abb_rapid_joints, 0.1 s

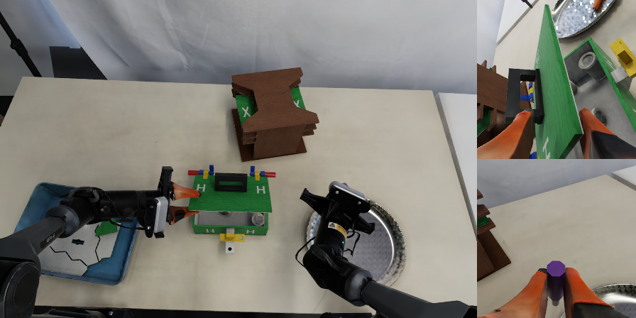R joints 42 82 -24 90 -56 -37, 301 -257 177, 85 -36 -40, -42 -90 -8, 12. L joints -6 93 -35 91 -62 7, 264 82 164, 22 -89 -40, -71 14 -69, 31. Camera 7 -12 878, 46 -1 -89, 3 -100 2
T_ROB_R: MoveAbsJ [41.6,82.0,-23.5,89.8,-55.8,-36.9], vmax, fine, tool0;
T_ROB_R: g_MoveTo 12.2;
T_ROB_L: MoveAbsJ [-6.4,93.0,-34.6,90.5,-61.5,6.8], vmax, fine, tool0;
T_ROB_L: g_MoveTo 30.9;

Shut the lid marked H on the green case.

T_ROB_R: g_MoveTo 0.0;
T_ROB_L: MoveAbsJ [-10.3,90.6,-25.8,81.3,-54.8,27.4], vmax, fine, tool0;
T_ROB_L: g_MoveTo 31.4;
